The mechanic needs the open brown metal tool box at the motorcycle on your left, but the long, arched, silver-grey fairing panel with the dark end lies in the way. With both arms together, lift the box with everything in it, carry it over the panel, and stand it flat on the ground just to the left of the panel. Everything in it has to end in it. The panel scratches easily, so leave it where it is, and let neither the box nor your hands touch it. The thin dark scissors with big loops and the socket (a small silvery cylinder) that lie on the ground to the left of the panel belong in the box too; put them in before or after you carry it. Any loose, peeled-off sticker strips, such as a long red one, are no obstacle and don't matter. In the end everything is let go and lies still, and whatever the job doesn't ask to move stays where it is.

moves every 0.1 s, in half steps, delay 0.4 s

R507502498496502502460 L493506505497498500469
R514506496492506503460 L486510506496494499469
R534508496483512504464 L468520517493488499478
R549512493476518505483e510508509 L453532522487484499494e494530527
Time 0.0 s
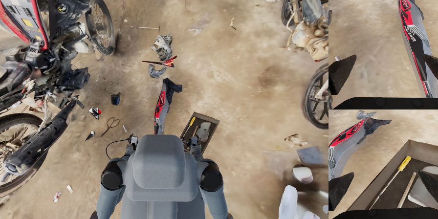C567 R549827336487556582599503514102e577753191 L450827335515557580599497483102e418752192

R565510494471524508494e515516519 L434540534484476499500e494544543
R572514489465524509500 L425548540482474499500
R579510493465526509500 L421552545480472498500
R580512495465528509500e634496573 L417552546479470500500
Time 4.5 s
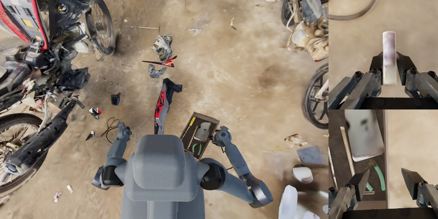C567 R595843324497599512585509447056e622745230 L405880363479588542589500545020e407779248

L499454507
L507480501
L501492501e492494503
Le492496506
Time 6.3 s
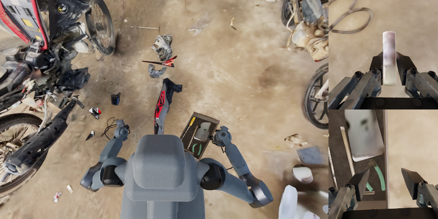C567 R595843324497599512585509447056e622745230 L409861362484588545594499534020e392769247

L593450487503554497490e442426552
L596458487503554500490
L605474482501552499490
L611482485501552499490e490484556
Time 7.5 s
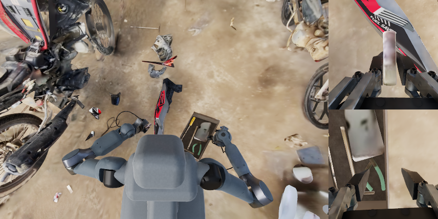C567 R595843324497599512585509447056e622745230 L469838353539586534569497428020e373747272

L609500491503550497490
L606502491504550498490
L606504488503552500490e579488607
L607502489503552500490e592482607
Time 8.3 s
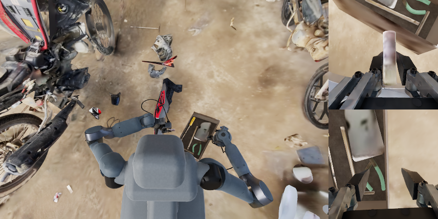C567 R595843324497599512585509447056e622745230 L513837345555583500504497400020e393750308

L579552488
L570570480
L551588479
L543594480
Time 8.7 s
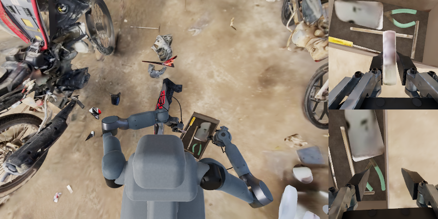C567 R595843324497599512585509447056e622745230 L538839343553583485472500404020e417750324

L539596481
L537592480
L526572486
L517556491
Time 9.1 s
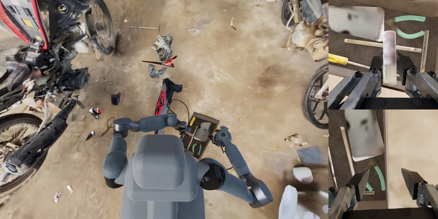C567 R595843324497599512585509447056e622745230 L552852339553583485471501404020e432757323

L511536497
L510526495
L504514498500500500518e511512485
L501506499500500500518e502510489
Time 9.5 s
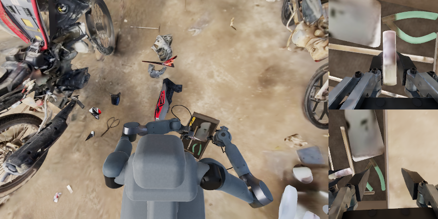C567 R595843324497599512585509447056e622745230 L560868335553583485472500404020e444764319

L503500497499498499514
hold
hold
hold
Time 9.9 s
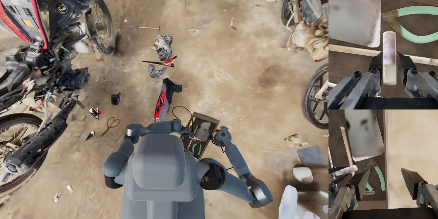C567 R595843324497599512585509447056e622745230 L561872335552584485471501404021e448765317

hold
hold
hold
hold
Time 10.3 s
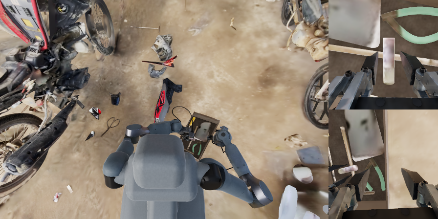C567 R595843324497599512585509447056e622745230 L561872334553584485472500404036e448766316

L494488503
L489478506
L477450514
L468426517
L463402523
L462390525
L476420521490486502500
L492454515480470504500
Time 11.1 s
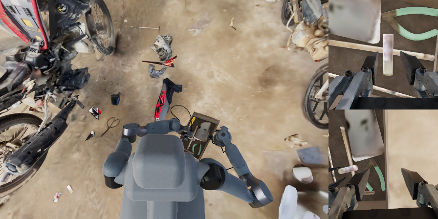C567 R595843324497599512585509447056e622745230 L557866336552584485473500404036e441764318

L499476507476462505500
L495484509475458507500
L499484510473458506500
L499486510473458506500
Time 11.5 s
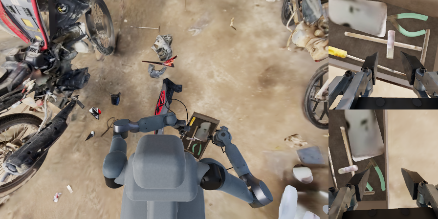C567 R595843324497599512585509447056e622745230 L550850341552584485480494402036e430758322

L484494523476460511500
L481498524475458513500e504430549
L483498525484460515520e507446536
L486498525491462519520
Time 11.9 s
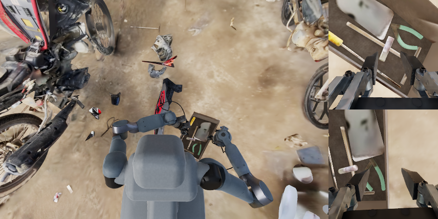C567 R595843324497599512585509447056e622745230 L551845342554582484511474404036e429758322

L494492513500462521513
L499490510505462524500
L504488504507464522500e534500507
L506488508508462524500e547492513
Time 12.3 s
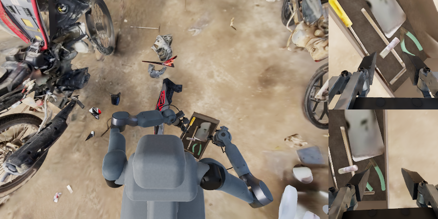C567 R595843324497599512585509447056e622745230 L547845347551585488544463418047e429746331

L499492513508468524500
L502494510507472520500
L500496508504478514500
L502498504502488507500e526486510
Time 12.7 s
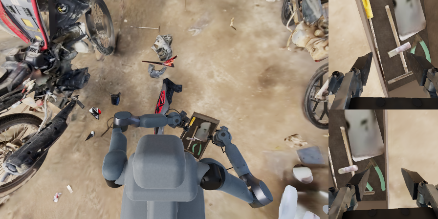C567 R595843324497599512585509447056e622745230 L546843351535593505572476435055e434746331

L500500506500494503500e512482511
L497500506
hold
hold
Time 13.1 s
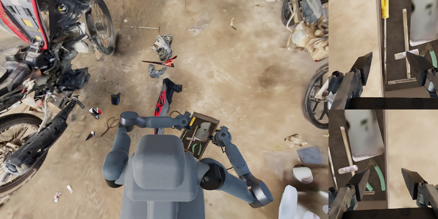C567 R595843324497599512585509447056e622745230 L546842352522597514585488449055e442747332

hold
R497514503500500500478 L496516502500500500479
R494528503500500500478 L494530503500498500479
R493552502497500500485e514494529 L490554502500498500486
R496568502e517494537 L493570499
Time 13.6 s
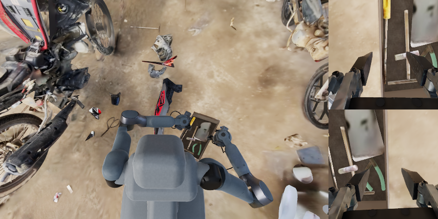C567 R595843324497599512585509447056e622746231 L546842353520597514586489450055e443745333

R506576497 L494578497
R503578494 L496578499
R501560496e505502524 L496562499
R503542497e518486530 L494546500
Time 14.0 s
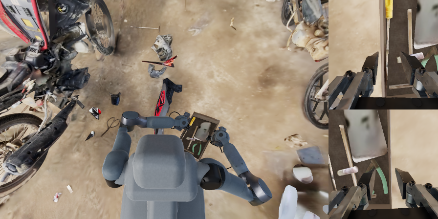C567 R593850325497599513585510448035e622747233 L545849354521597515586489450035e444747332

R507520498 L499522501
R503508497 L499508499
R504502501
R504502501
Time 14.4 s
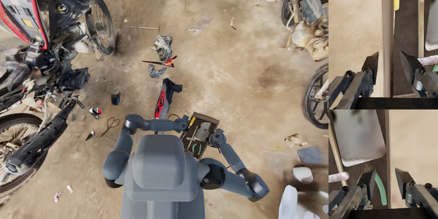C567 R592862325496599512584510447035e622749238 L544862353521597515586489450035e447752329

hold
hold
hold
R503500500500500500466 L500502500500500500466
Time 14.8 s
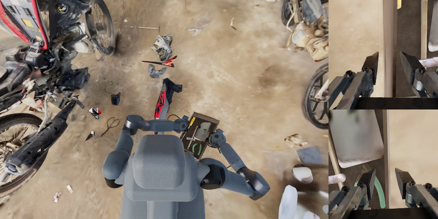C567 R593865325497599512585509448035e623748240 L544864354521597515586489451035e448753328

R503500500500500500466 L500500500500500500466
R501500499501500499478 L500500500500500500478
R497498500501500501493 L499500501500500500493
R497498500501500501493 L500500503500500500493
R499498501500500500493 L500500503500500500493
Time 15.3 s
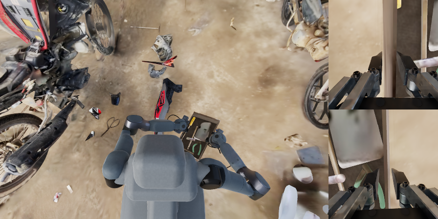C567 R594865325497599511585509448015e623748240 L544864353521597515586489451016e448753328

R497492500 L499494501
R497486500 L500488500
R497468503e528460517 L500470503
R500452508e536444522 L502454507
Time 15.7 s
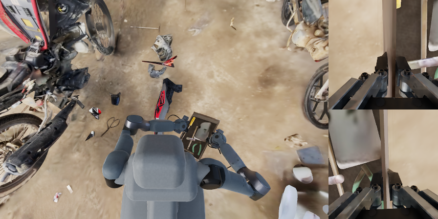C567 R594865325497599512585509447008e623748240 L544864353520597515586489451009e448753328

R502444515 L505444513
R501444514 L504444514
R501458511 L502456510
R502470513e518466513 L503468511
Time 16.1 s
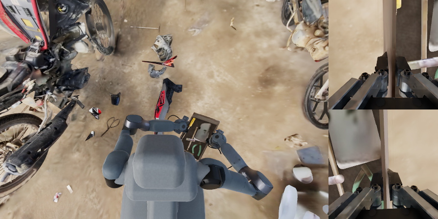C567 R593863322497599510584508447008e625745241 L544863352520597514586489450009e447752329

R502482510e513474512 L503482508
R502488510 L503488508
R501492511 L502490510
R501492511 L502490510
